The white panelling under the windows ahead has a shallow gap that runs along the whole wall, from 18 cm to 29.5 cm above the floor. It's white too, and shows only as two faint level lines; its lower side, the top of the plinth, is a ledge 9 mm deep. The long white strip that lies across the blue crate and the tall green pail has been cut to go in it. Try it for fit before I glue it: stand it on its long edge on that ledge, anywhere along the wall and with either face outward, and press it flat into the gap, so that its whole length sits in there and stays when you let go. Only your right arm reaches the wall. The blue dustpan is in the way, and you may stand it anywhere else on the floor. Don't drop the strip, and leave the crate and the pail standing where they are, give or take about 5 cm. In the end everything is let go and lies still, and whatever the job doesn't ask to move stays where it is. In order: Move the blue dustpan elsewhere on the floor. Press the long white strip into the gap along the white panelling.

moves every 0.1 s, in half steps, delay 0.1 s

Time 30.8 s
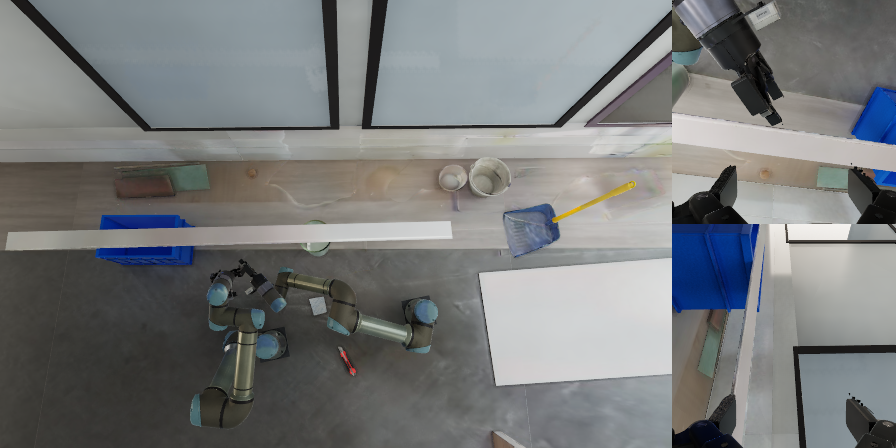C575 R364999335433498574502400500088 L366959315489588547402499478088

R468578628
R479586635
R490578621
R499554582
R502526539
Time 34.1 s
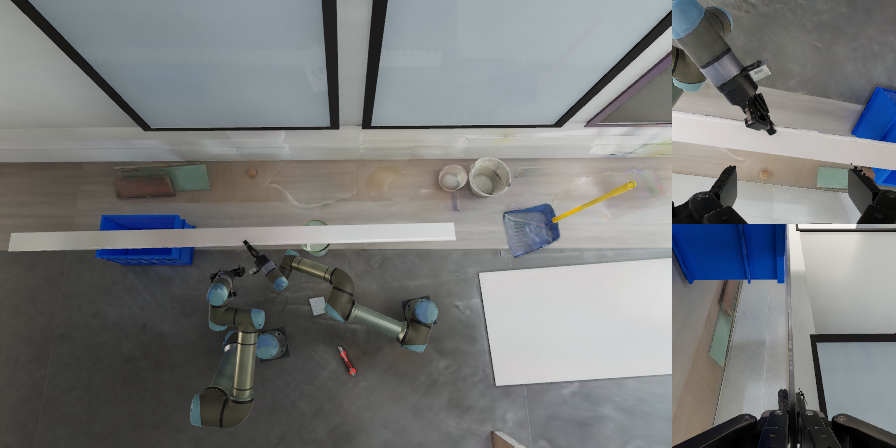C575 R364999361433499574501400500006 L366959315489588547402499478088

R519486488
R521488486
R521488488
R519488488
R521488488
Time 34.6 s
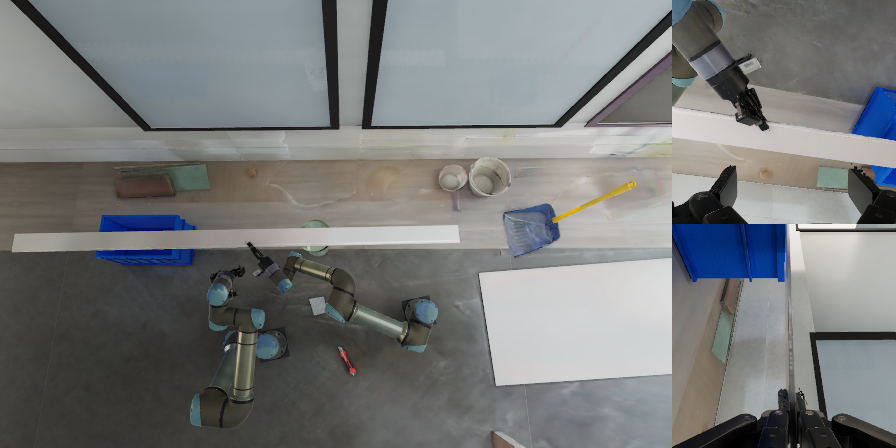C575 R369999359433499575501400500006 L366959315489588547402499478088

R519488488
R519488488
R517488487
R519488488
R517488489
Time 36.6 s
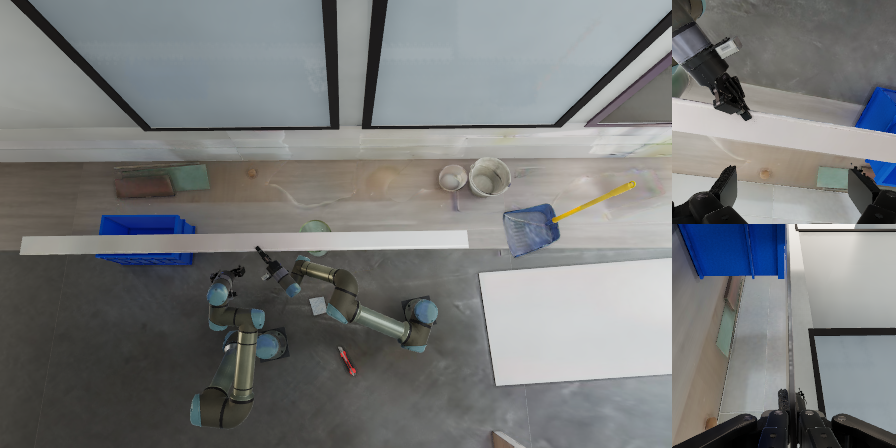C575 R381999353433499575502400500006 L366959315489588547402499478088

R505492495
R505492495
R503492497
R503494497
R503494495
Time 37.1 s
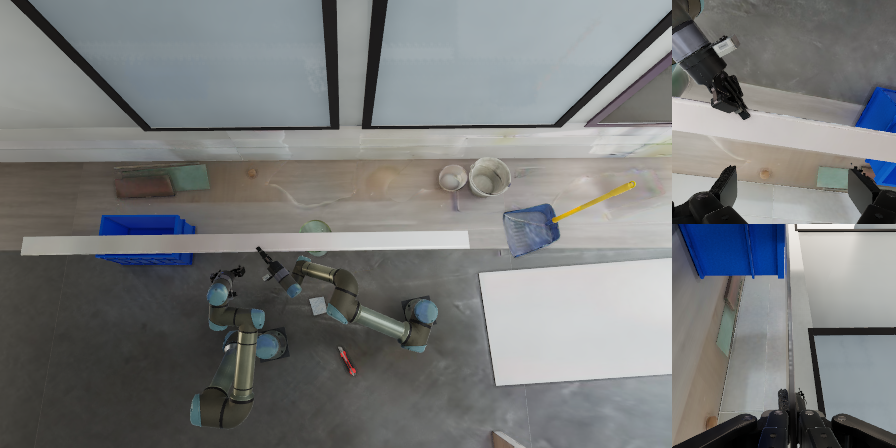C575 R382999353433499575502400500006 L366959315489588547402499478088

R505494495
R505494495
R503496497
R501496496
R500494498500500500540
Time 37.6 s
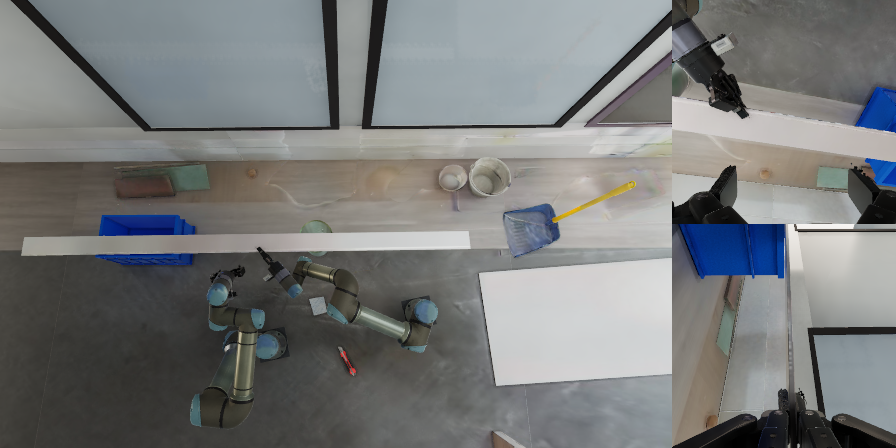C575 R383999352433499575502400500006 L366959315489588547402499478088

R500494498500500500540
R500496498500500500540
R498494498500500500531
R498494498500500500518
R498494498500500500505
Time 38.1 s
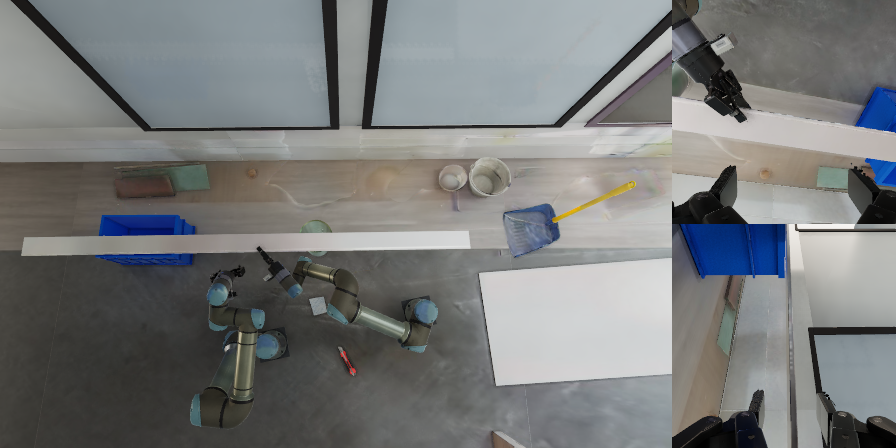C575 R383999352433499575501400500048 L366959315489588547402499478088

R498492498
R498492498
R500496498
R500498500
hold
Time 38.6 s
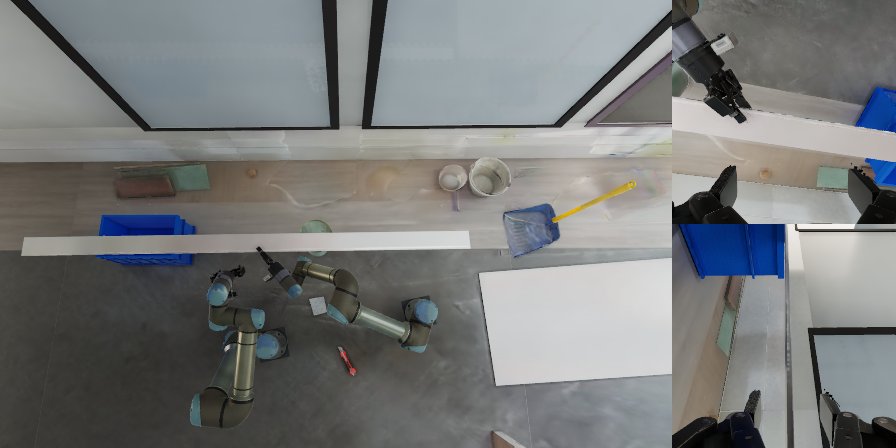C575 R383999352433499575502400500051 L366959315489588547402499478088

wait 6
R494500501
R479502504
R460504506
R441512506
R431512506
R428512503
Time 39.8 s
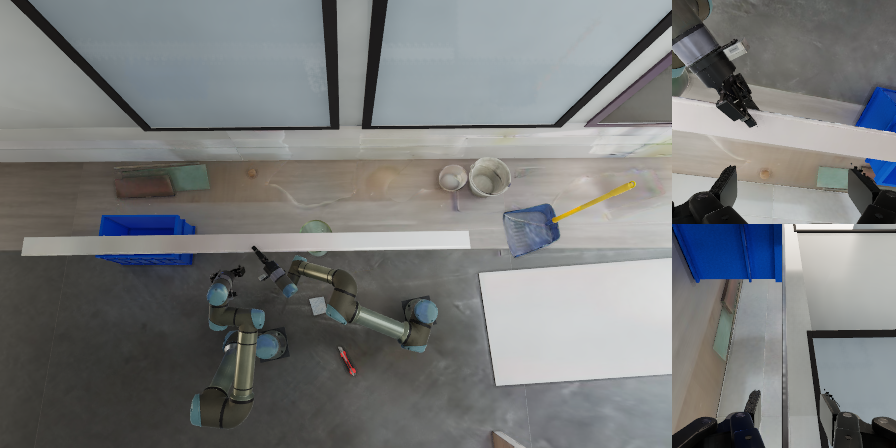C575 R375999353433499575502400500051 L366959315489588547402499478088

R431510499
R437506497
R448504495500502500500
R460504493
R473506492
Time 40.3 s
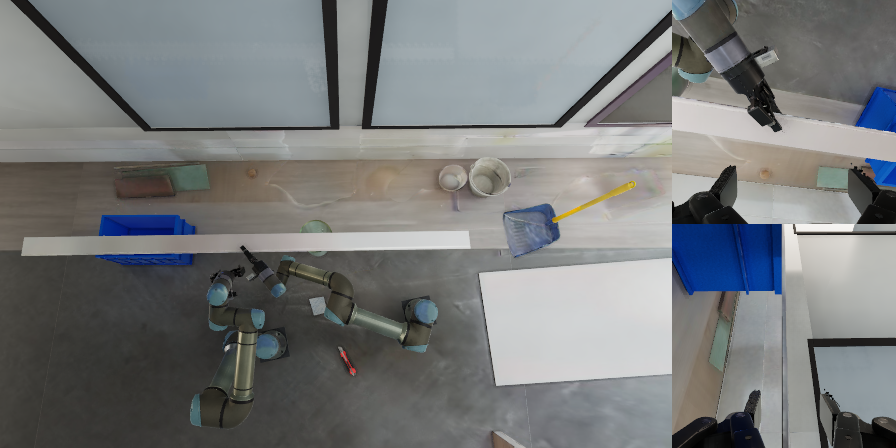C575 R360999353434498575502400500051 L366959315489588547402499478088

R485508495
R493508496
R498510498
R500510498
R500510498
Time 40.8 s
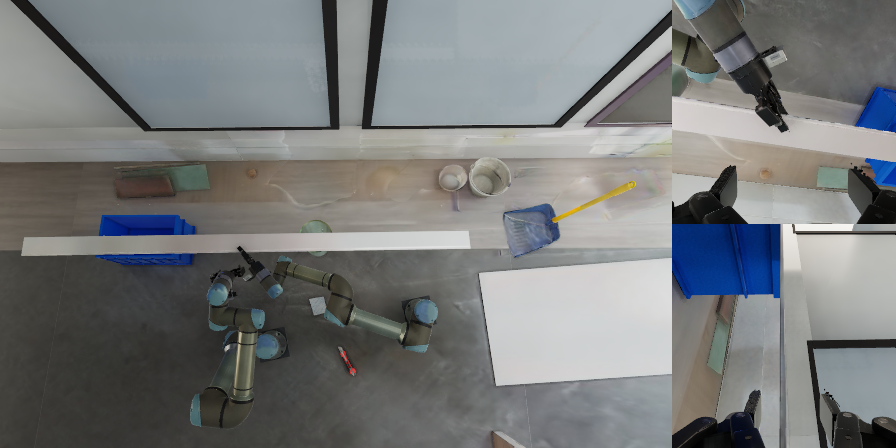C575 R357999352434498575502400500051 L366959315489588547402499478088

R500506498
R500506498
R500508500
hold
R500504500
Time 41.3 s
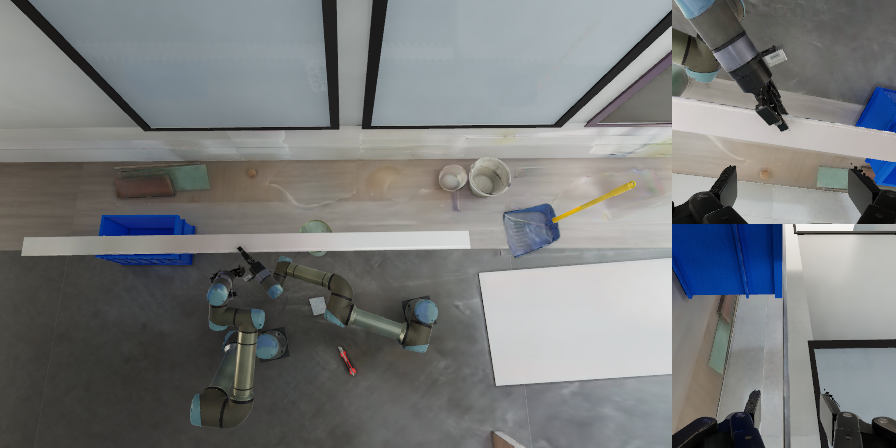C575 R358999352434498575502400500051 L366959315489588547402499478088

R500510500
R500510500
R500508500
R500508498
R500508498
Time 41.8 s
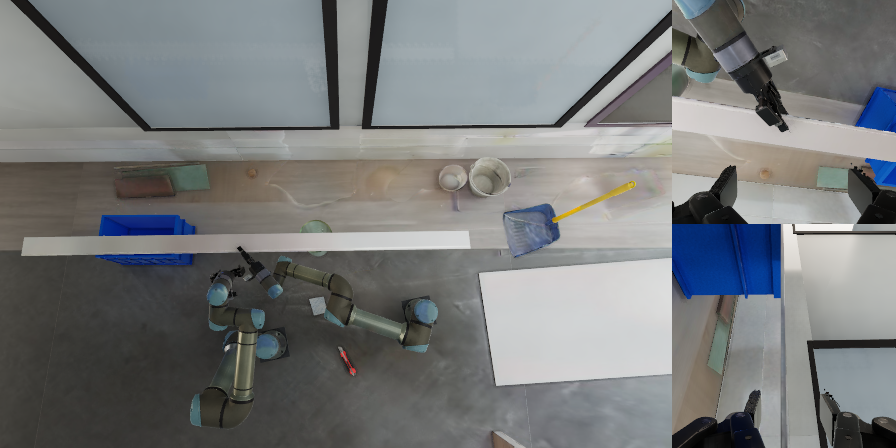C575 R357999352434498575502400500051 L366959315489588547402499478088

R500508500
R500504500
R500504500
R500506500
R500506500
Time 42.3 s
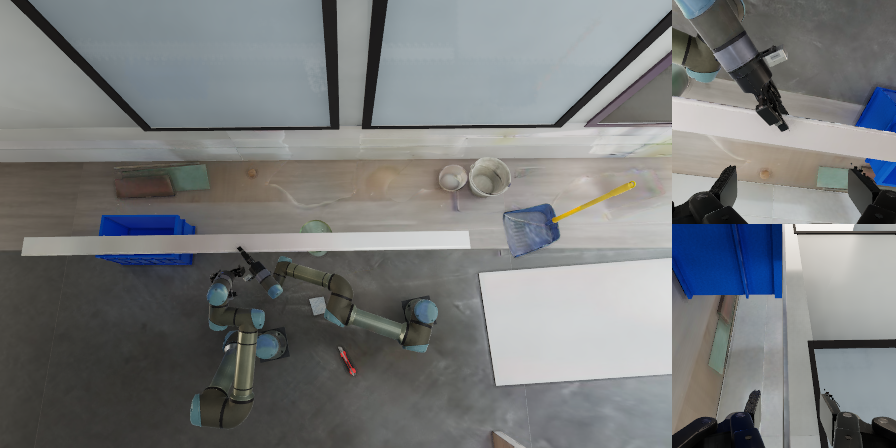C575 R357999352434498575502400500051 L366959315489588547402499478088

R500506500
R500506500
R500506500
R500504500
hold
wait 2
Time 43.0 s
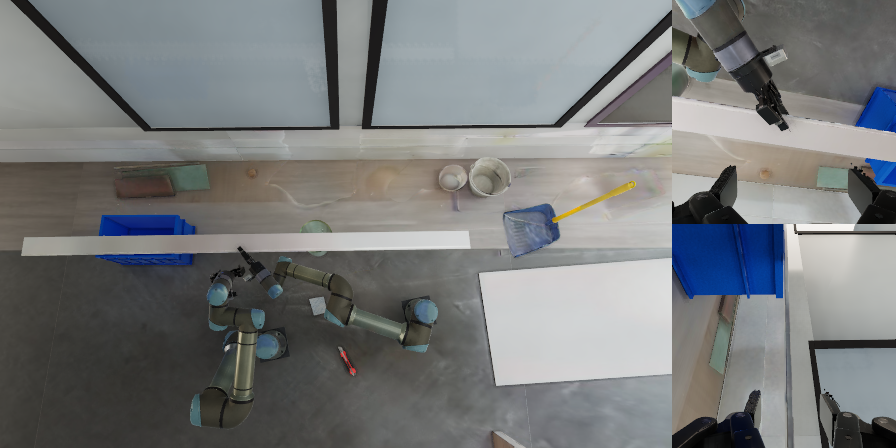C575 R357999352434499575502400500051 L366959315489588547402499478088

R500500500500500500460
R500500500500500500460
R500500500500500500460
R500500500500500500468
R500500500500500500484
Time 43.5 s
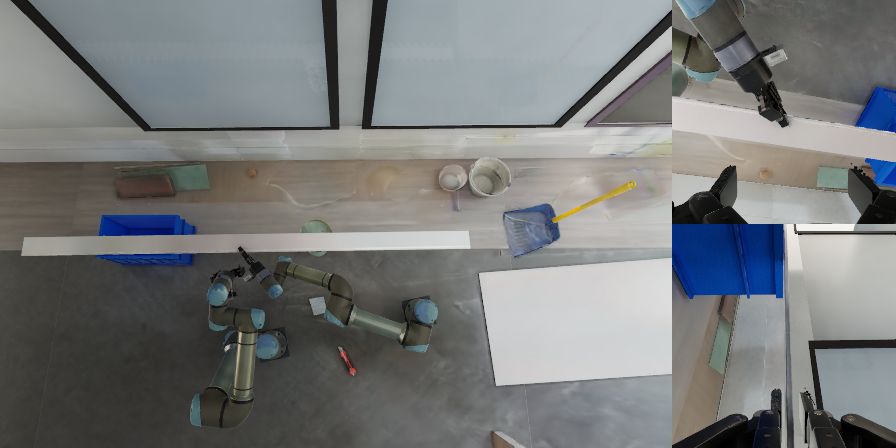C575 R357999352434499575502400500013 L366959315489588547402499478088

R500500500500500500491
R502498500500500500495
R502498500500500500494
R500498500500500500494
hold
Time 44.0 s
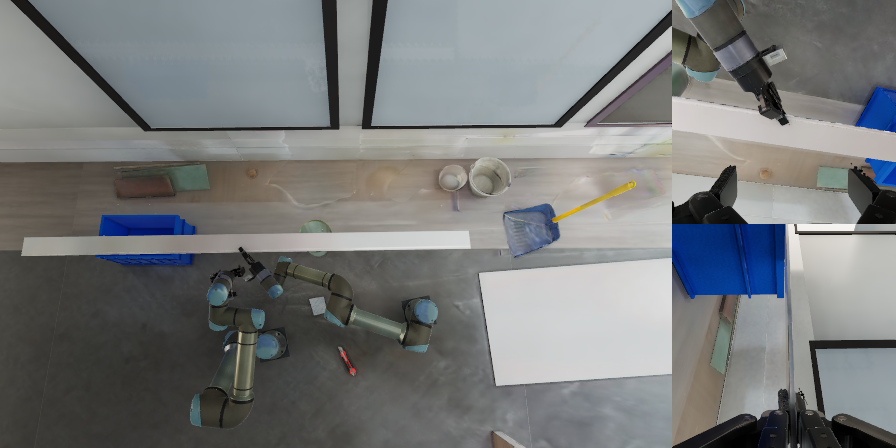C575 R358999352434499575502400500006 L366959315489588547402499478088

R500496500
hold
hold
R500488500
R500480500
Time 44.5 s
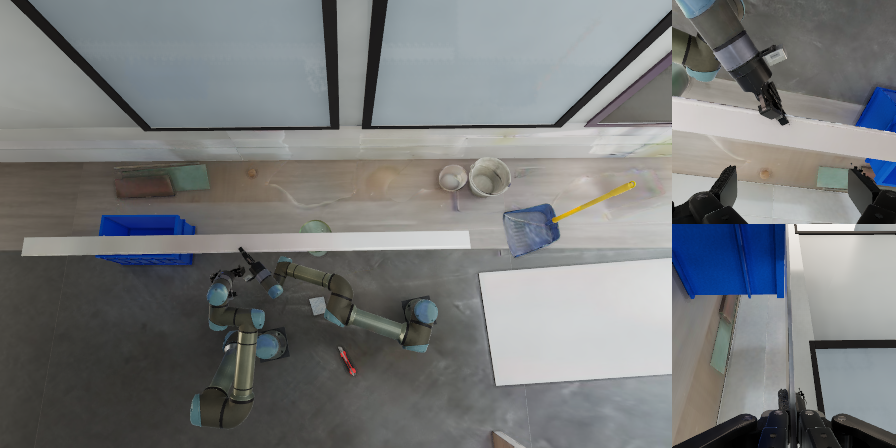C575 R358999352434499575502400500006 L366959315489588547402499478088

R500462500503500503494
R500446500505500505494
R503430503505500505494
R505428503503500505494
R513418507
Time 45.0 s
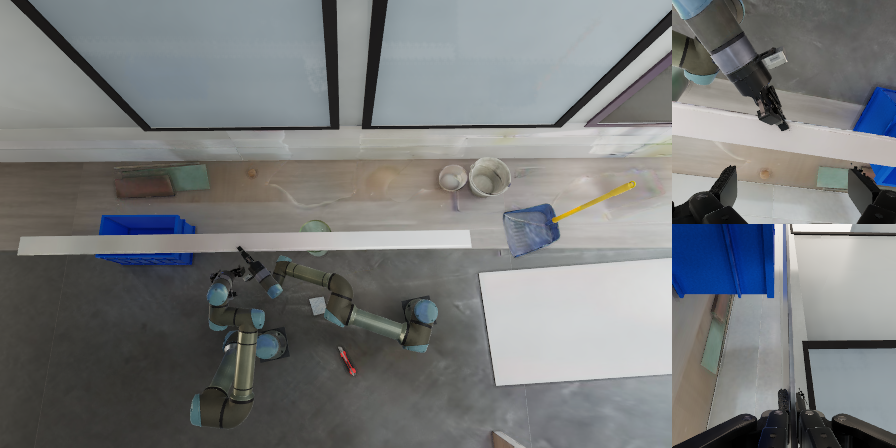C575 R358999352434497575503400498006 L366959315489588547402499478088

R518414512503502505494
R529406517
R533398519
R538394523502500500494
R538390523
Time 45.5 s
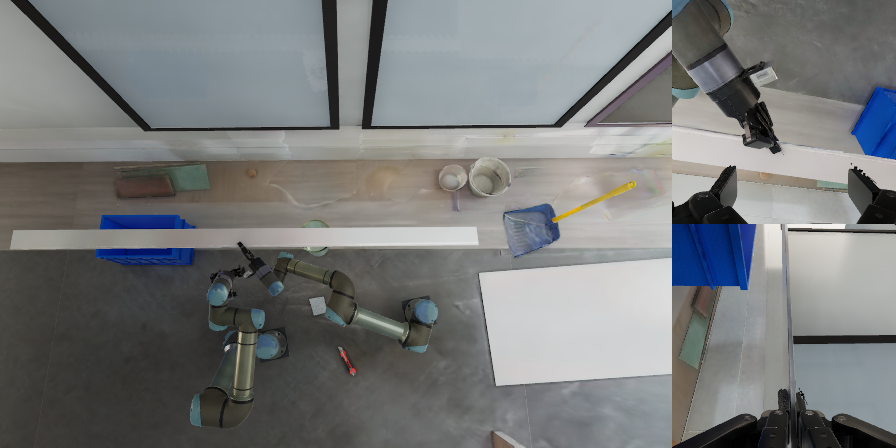C575 R363999355435495576504400497006 L366959315489588547402499478088

R540392523500502500494
R540394523
R535406520
R533414519
R526428514
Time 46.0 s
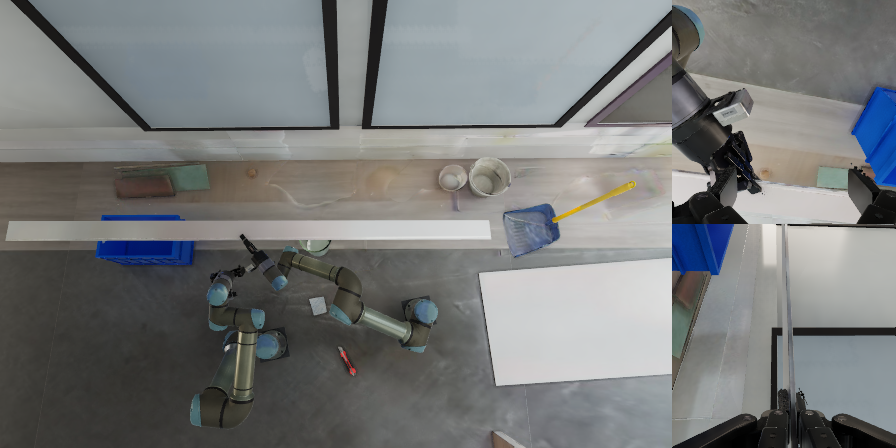C575 R371983360435496576503400497006 L366959315489588547402499478088

R524436513502500500494
R517452508
R513462507
R507476504
R503482503
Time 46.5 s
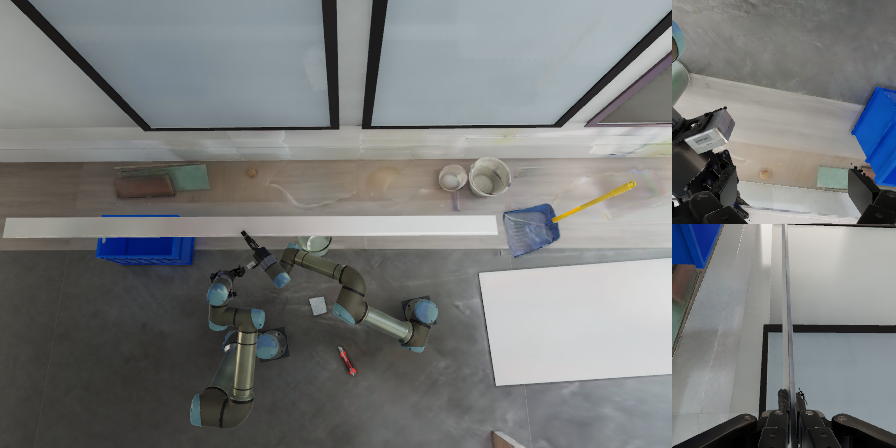C575 R375973362435496576502400497006 L366959315489588547402499478088

R502486500
R502488500
R502488500
R502488500
R502488500
R502488500
R509488516
R528492559
R560498621
R597504683
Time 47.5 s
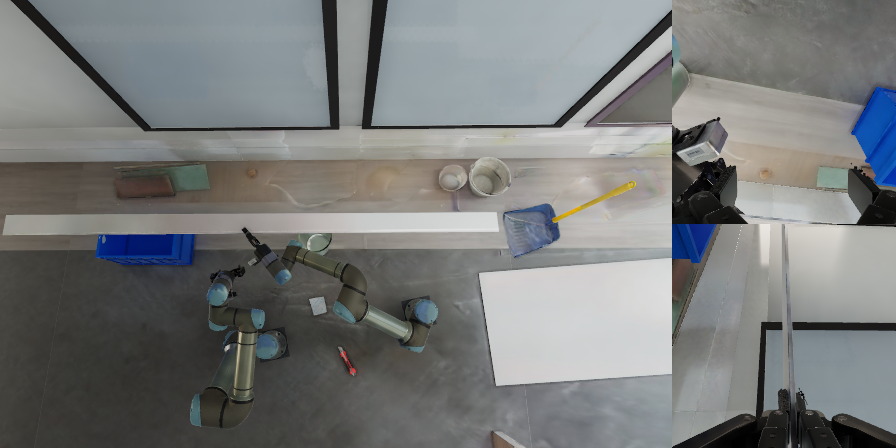C575 R377972369435496576503400497006 L366959315489588547402499478088

R638504722500502498494
R680506744
R627504659
R652504656
R690506662
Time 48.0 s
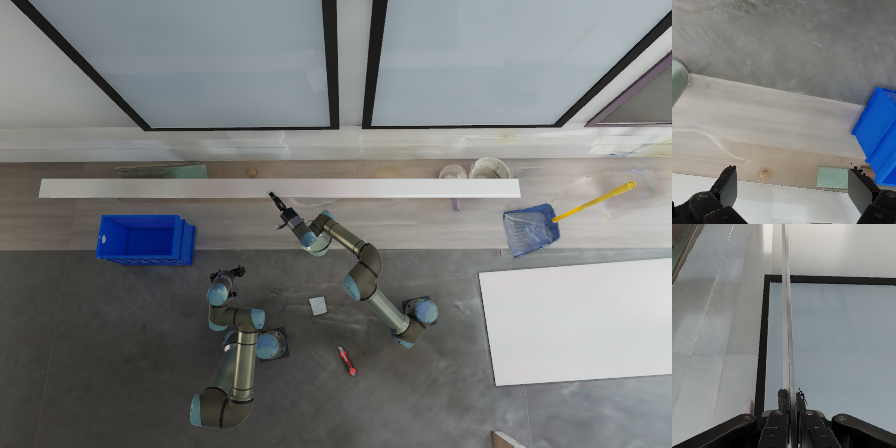C575 R407974413436496576502400497006 L366959315489588547402499478088

R676508649
R684504622
R710506609
R695506602
R681504572500500498494
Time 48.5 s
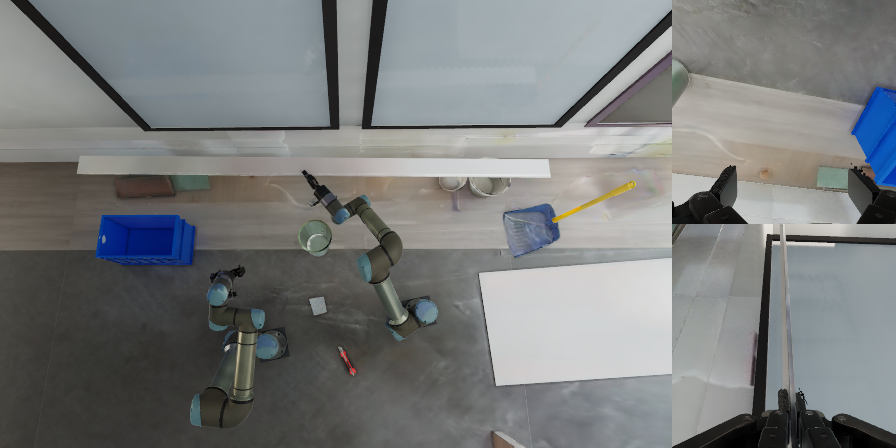C575 R453977445436496577502400497006 L366959315489588547402499478088

R689506553
R752510563
R706506532
R652504515
R595502504
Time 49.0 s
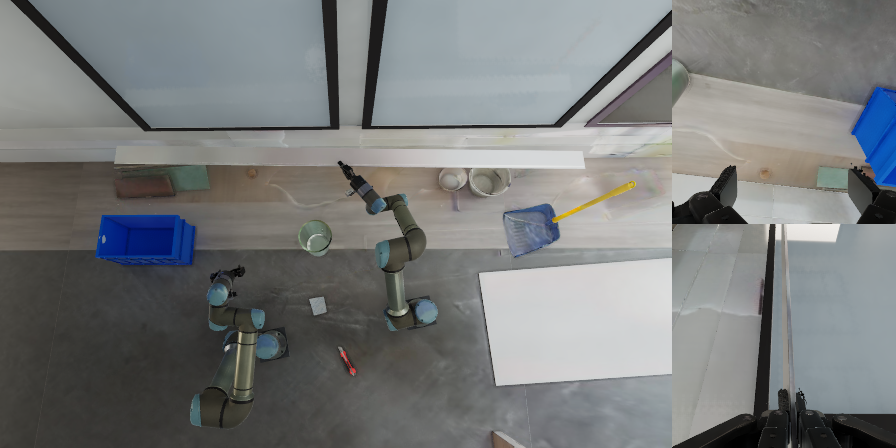C575 R497979456436497576501400497006 L366959315489588547402499478088

R539500500
R509498498
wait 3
R500502502498500500494
R500508508
R501516515494500501494
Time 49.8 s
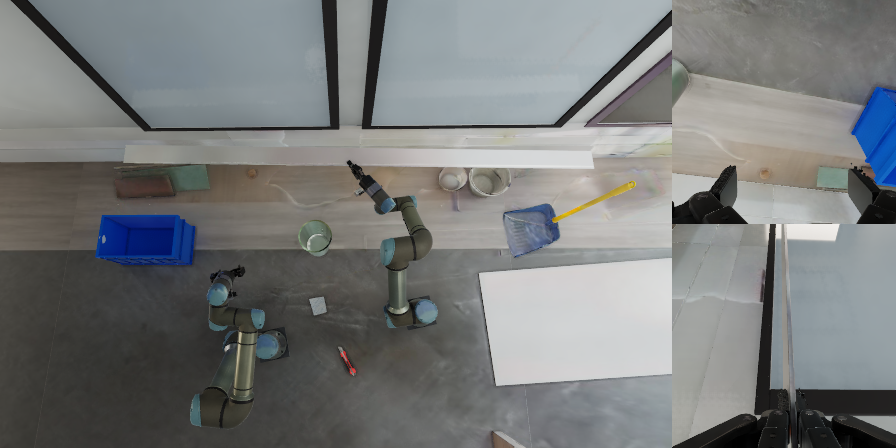C575 R505979457436497576501400497006 L366959315489588547402499478088

R500520520492498500494
R501528523488498499494
R501528525490500500494
R501528523490500500494
R501528525490500500494
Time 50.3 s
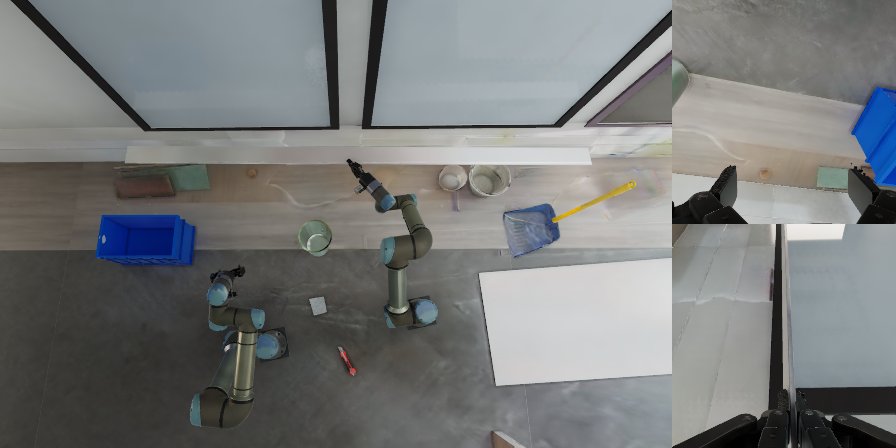C575 R505983461435502576501400504006 L366959315489588547402499478088

R499528522490498500494
R503530525490500500494
R503530525490500500494
R501530525490500500494
R501530523490500500494
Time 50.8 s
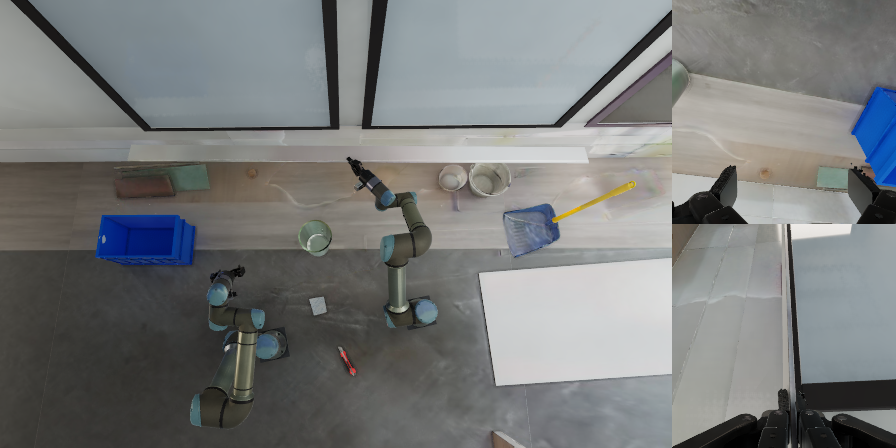C575 R505989466435508575501401511006 L366959315489588547402499478088

R501528523490500500494
R503528523490500500494
R501528525490500500494
R501530525490500500494
R501530525490500500494
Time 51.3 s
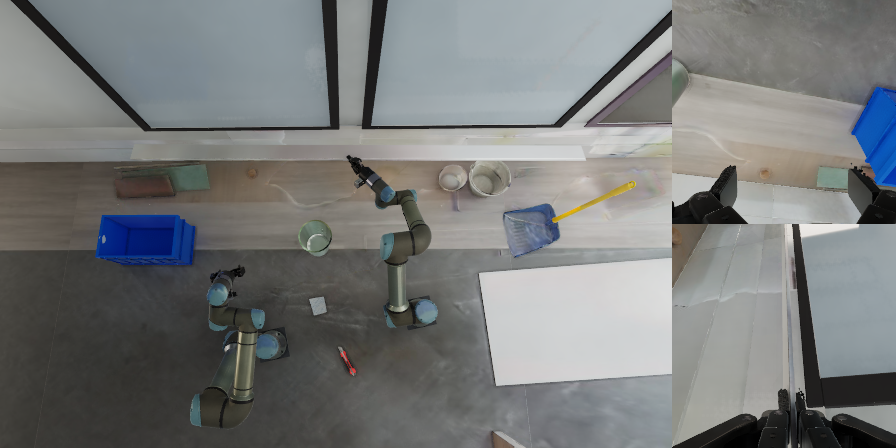C575 R505994471435514574501402519006 L366959315489588547402499478088

R503530523490500500494
R501530523490500500494
R501528523490500500494
R501530525490498500494
R501528523490498500494
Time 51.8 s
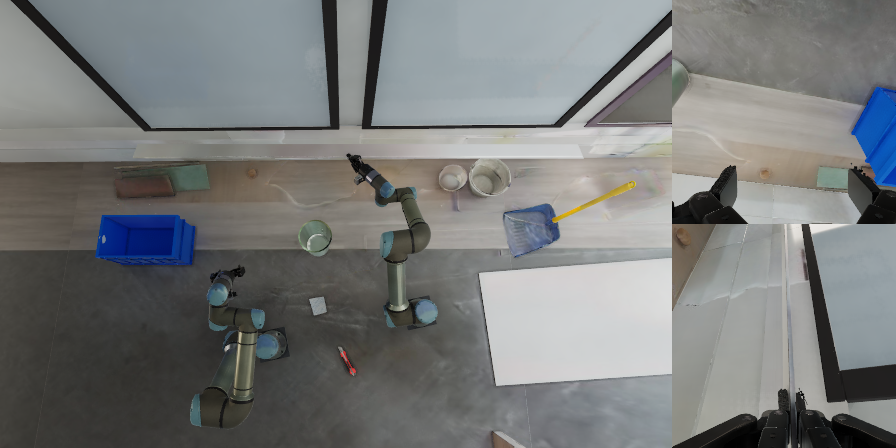C575 R504999476435520573500404526006 L366959315489588547402499478088

R501530525492500500494
R501528523490500500494
R503530525489500502494
R501530523489498502494
R501530523490500500494
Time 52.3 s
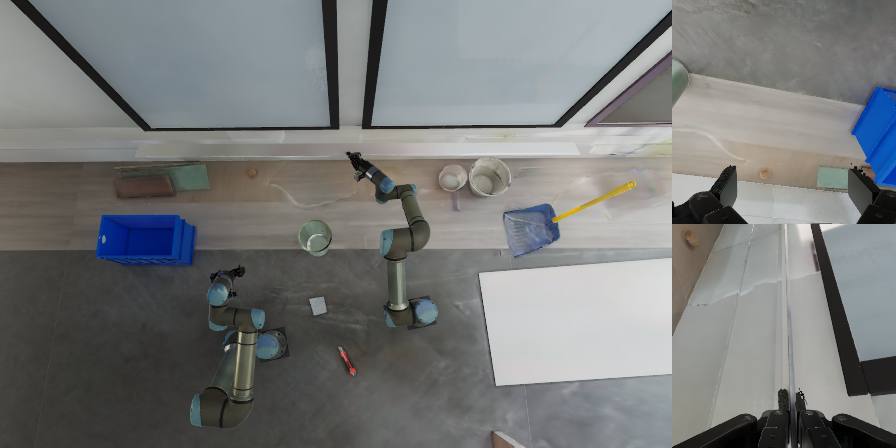C575 R504999481434525571501406533006 L366959315489588547402499478088

R502530521490500500494
R502530521490500500494
R502532521488500499494
R502532521488500499494
R502532521488500499494
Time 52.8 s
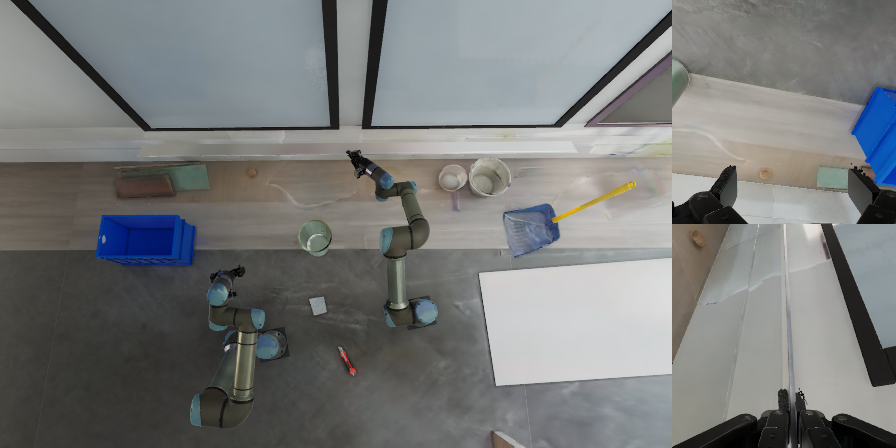C575 R504999485434531568500409541006 L366959315489588547402499478088

R502532521487500501494
R502532519485500501494
R502532517485500501494
R502522511490500500494
R502522511492500500494
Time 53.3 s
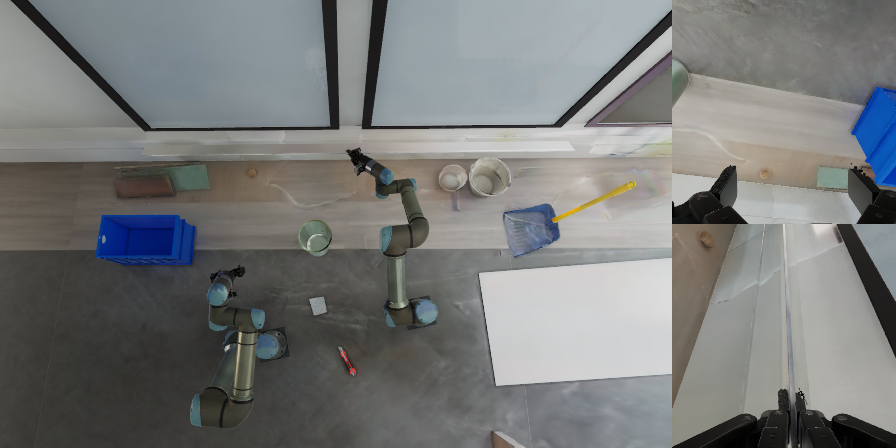C575 R504999489434537565501413550006 L366959315489588547402499478088

R502522511492500500494
R501522513490500500494
R502522511490500500494
R502520511492500500494
R502522511492500500494
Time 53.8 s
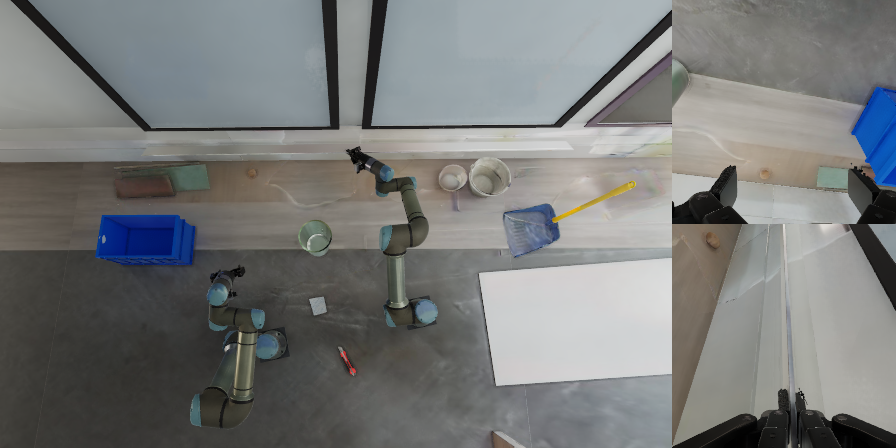C575 R504999492434541563501417556006 L366959315489588547402499478088

R500518508494500499494
R501518506494500499494
R501516506494500499494
R501516506494500501494
R501514506
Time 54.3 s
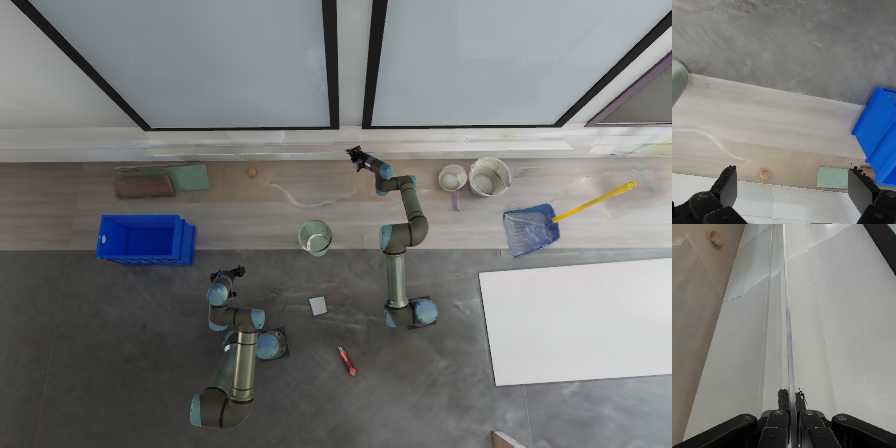C575 R505999493434545561500420559006 L366959315489588547402499478088

R501514506496500501494
R501512506
R501512504494500501494
R501512504
R501512504
